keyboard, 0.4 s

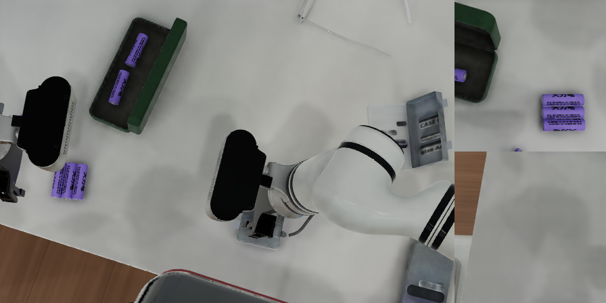R 40 978 160, -25 97 6, 23 0 97, 50. L -268 948 205, 0 100 0, -12 0 -99, 58. Camera 1017, 0 97 23, 100 0 0

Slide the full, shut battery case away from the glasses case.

R> a23 f21 w6
